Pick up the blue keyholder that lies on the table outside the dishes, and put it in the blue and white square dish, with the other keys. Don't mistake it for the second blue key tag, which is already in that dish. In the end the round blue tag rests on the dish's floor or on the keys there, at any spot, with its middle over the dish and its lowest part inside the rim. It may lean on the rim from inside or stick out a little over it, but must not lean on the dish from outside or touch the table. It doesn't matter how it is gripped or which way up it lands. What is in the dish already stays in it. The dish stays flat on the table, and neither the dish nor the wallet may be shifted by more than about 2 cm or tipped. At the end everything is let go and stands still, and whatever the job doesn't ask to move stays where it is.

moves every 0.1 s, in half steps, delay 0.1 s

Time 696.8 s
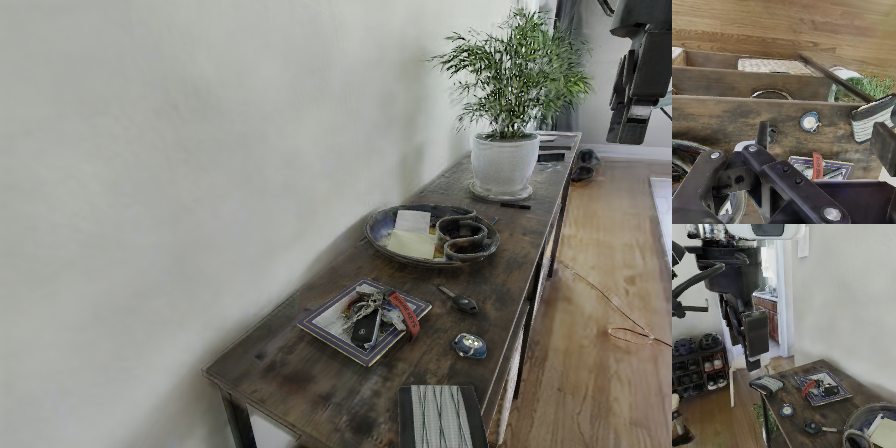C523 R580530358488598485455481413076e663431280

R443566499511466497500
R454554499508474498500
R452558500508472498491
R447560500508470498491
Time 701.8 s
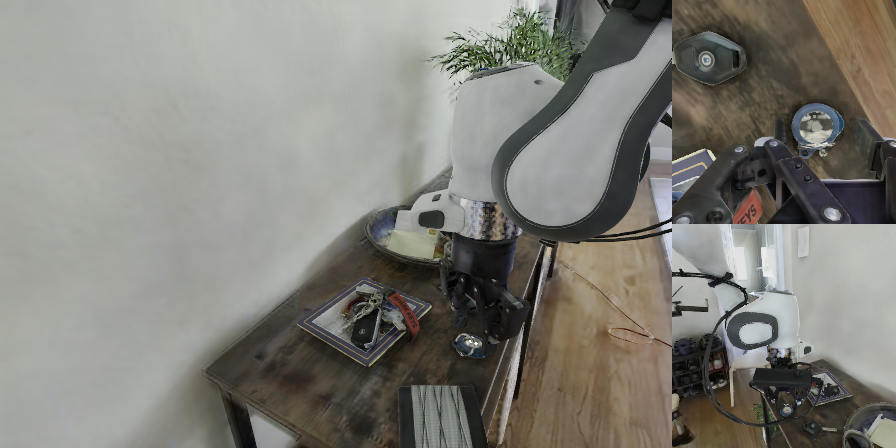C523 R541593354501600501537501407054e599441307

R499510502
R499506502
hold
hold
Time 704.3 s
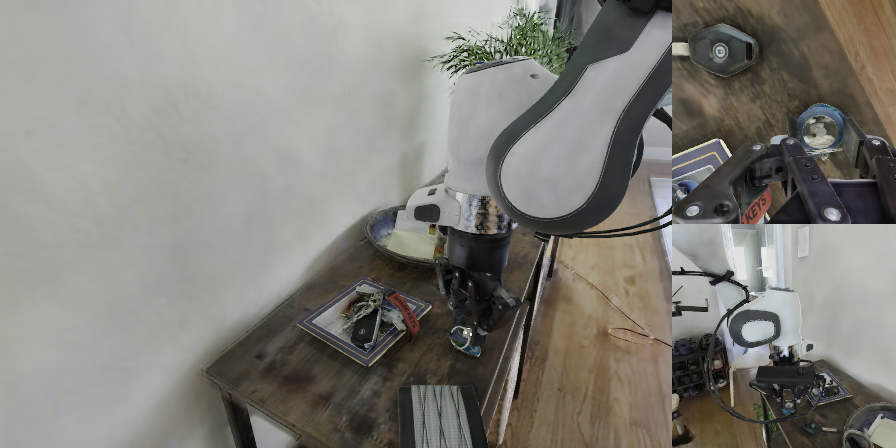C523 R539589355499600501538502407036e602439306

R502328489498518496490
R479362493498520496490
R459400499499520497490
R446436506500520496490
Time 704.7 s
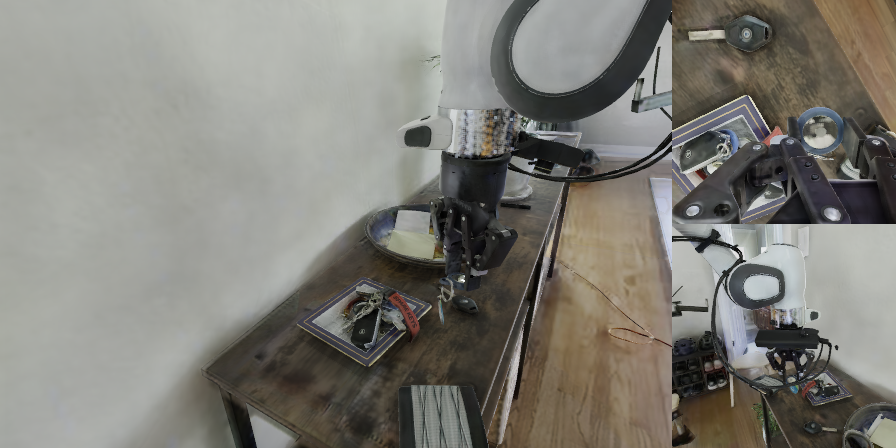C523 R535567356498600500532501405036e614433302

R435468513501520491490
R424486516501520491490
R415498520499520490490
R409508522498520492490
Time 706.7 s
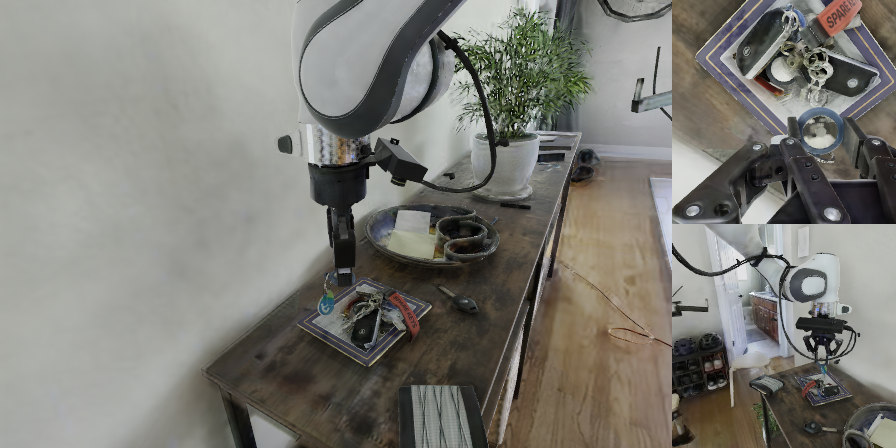C523 R497572367499600500506500400036e586451309

R495502497500506496490
R498500496500506496490
R499498495500506496490
R500498496500506496490
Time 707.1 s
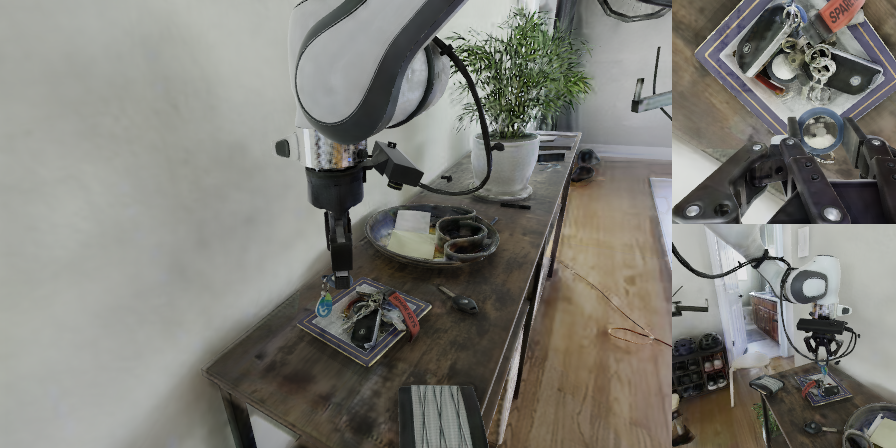C523 R496573367499600500506500400036e585452309

R501496494500506496490
R501498494500504496490
R503498495
hold
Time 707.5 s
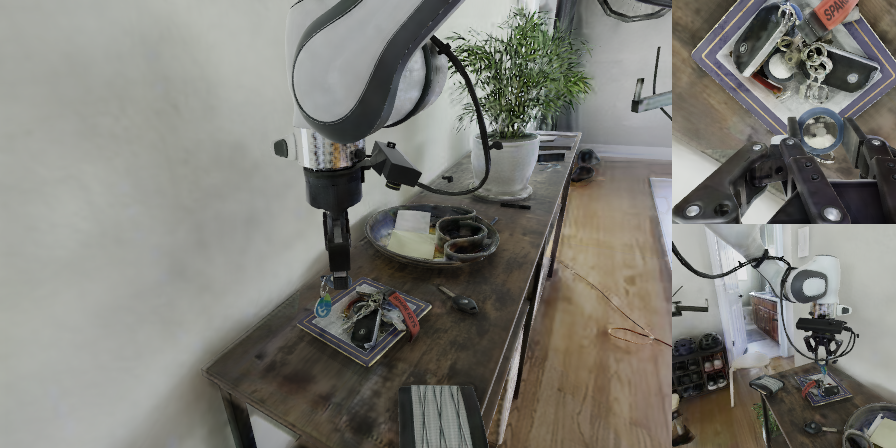C523 R495572366500600500504500400036e585452309

R505500503
R505500507
R503500506
R502500504
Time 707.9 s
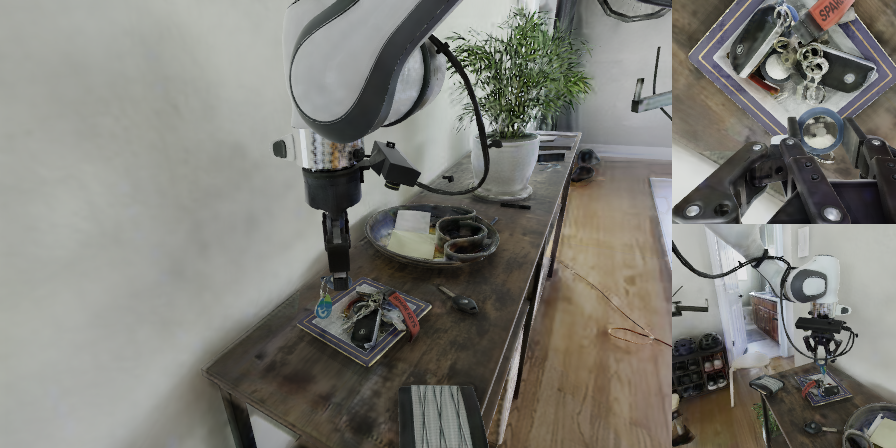C523 R496572366501600500503500400036e585452309

hold
hold
hold
hold
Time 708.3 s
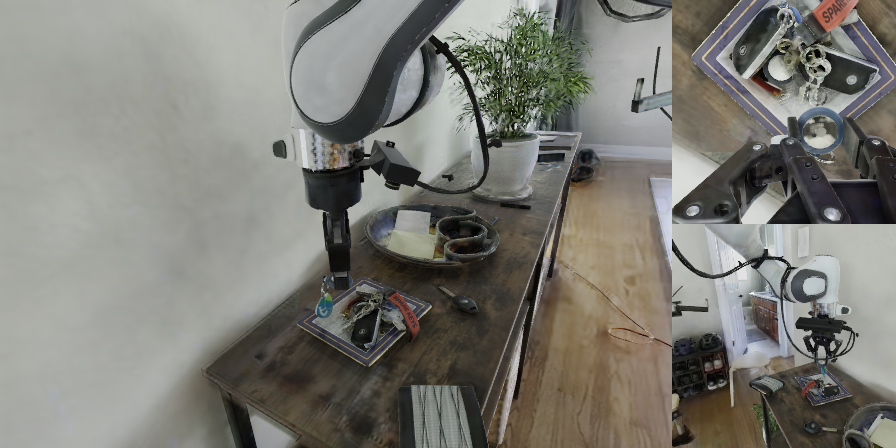C523 R496572366501600501503500400036e585452309

hold
R499518502
R499538502
R494552506
R488558509
R481548512
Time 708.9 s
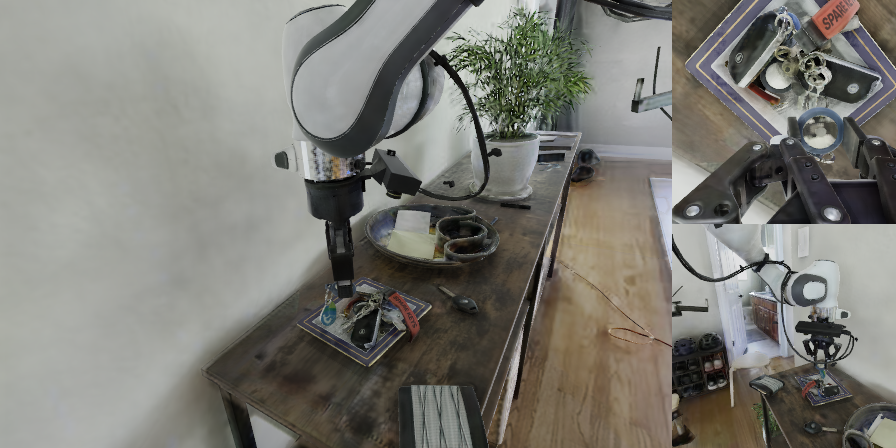C523 R497577366503600500504500400036e583454309

R479540513500502507490
R478532515500502507490
R479526513498502508490
R480520511498502508490
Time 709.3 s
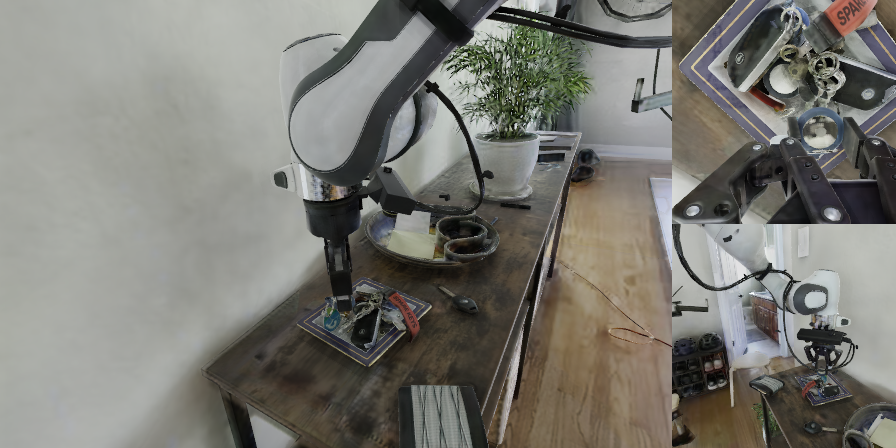C523 R496583367504600501504501400036e580458310

R481520510498502508490
R480520507498502508490
R481522505498502508490
R482524503498502508490
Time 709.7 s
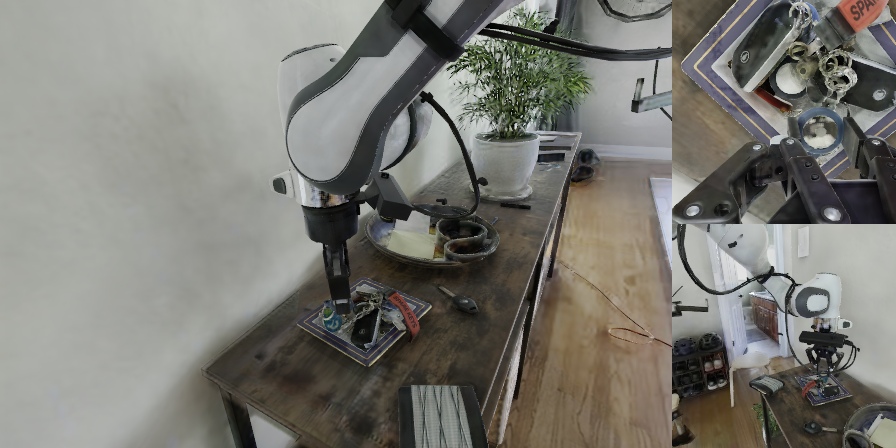C523 R495585368505600502504501400036e579460311

R483520502497502510490
R483514502497502510490
R484508500497502510490
R484504500497502510490
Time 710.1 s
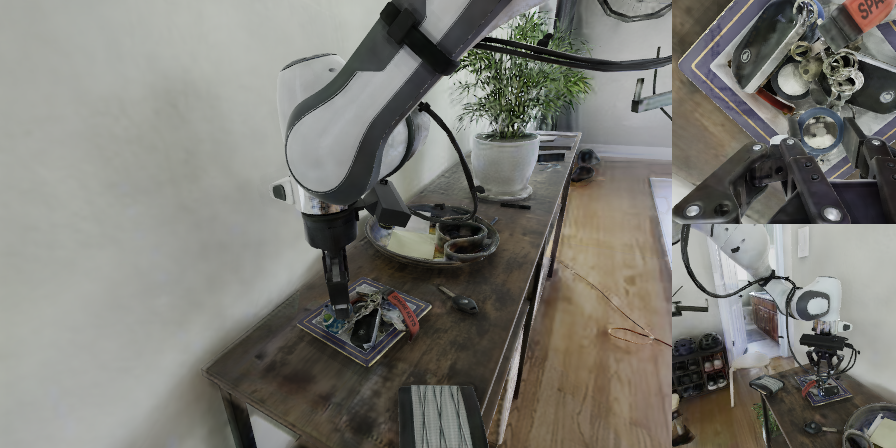C523 R495587369505600502504502400036e578461311

R486504501497502510490
R486504501497502510490
R489504498496500507490
R494504499
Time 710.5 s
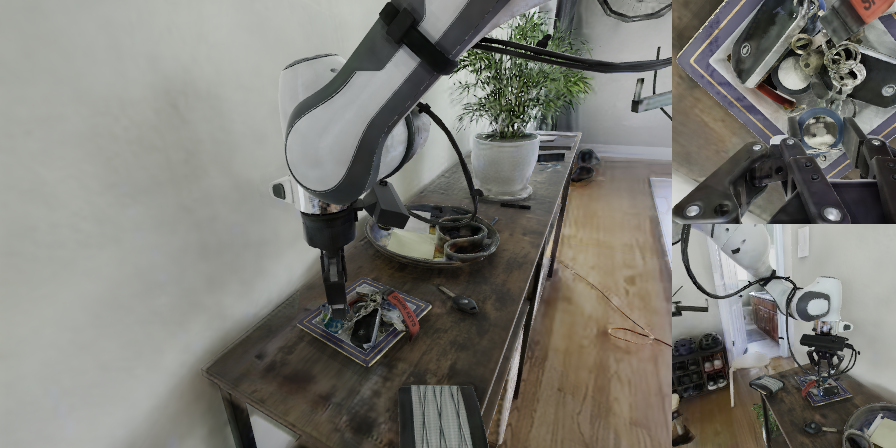C523 R494587369502600501502501400036e578461312

R497504498
hold
hold
hold
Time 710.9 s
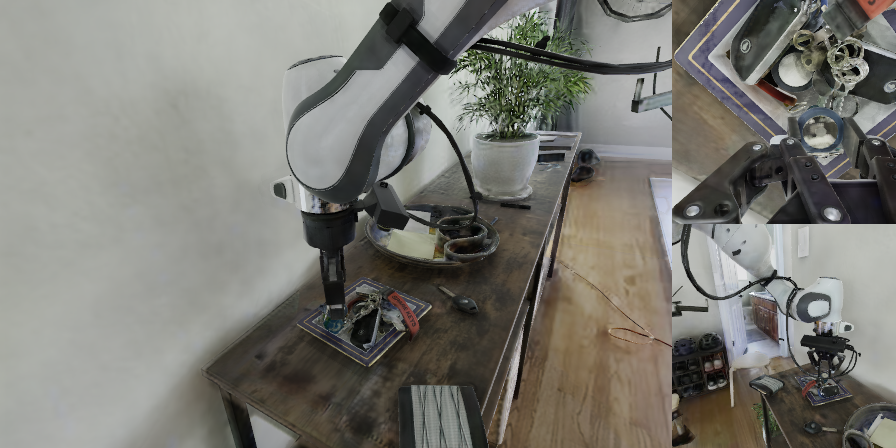C523 R493588369501600500503500400036e578462313

hold
R501500498500500500515
R501500498500500500515
R501500498500500500515
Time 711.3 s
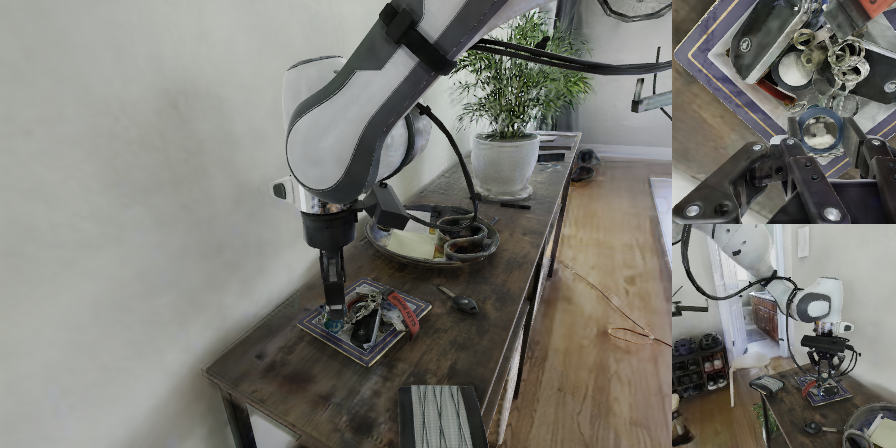C523 R493588369501600500503500400040e578462313

R503500499500500500507
hold
R503498502
R503498502
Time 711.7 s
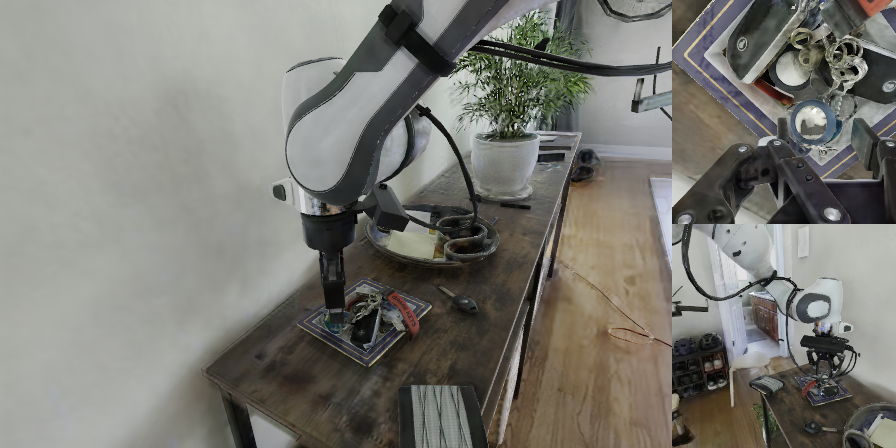C523 R493588368500600500503500400051e579461313

R503498502
R503498502
R503498502
R503498502
R502478501
R503456499
R503428499501500498519
R504404498501500498519
R510402494500500496535
R514408492499500495526
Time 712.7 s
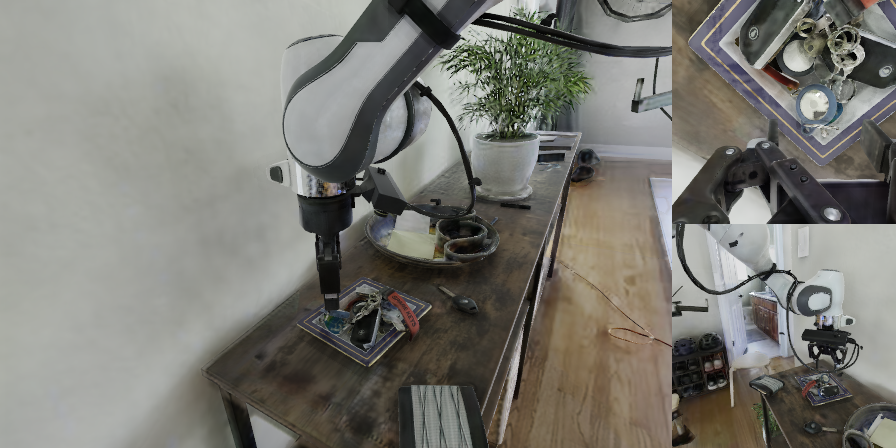C523 R491580370498600500503500400068e581459312

R517438491500500493516
R518464492501500491506
R518484492501500491500
R518492492502500492500
